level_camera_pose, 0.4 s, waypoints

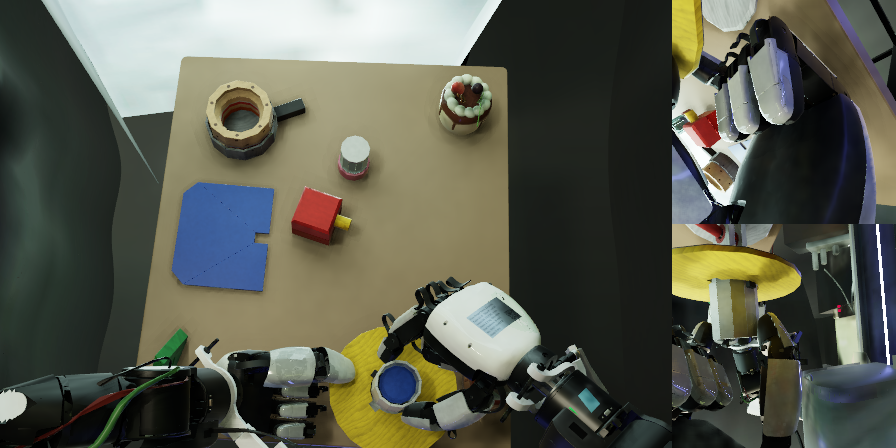R 88 758 82, -88 34 -33, 36 1 -93, 45, tips 43 108 67, 46 38 74, 22 75 5, 35 74 -9, 46 75 -28. L 34 804 102, 76 3 65, -8 100 4, 3, tips 40 -87 67, 38 -56 70, 22 -73 14, 36 -74 -2, 50 -73 -16. Camera 870, 3 95 31, 100 -3 0
R522690271412534467536501407045t500500500i500500500m500500500r500500500l500500500 L509701276576503565492600504003t500500500i500500500m500500500r500500500l500500500

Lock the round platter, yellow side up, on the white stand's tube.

R523690271412534468534501406000 L509701273576505565492600502000i500499500
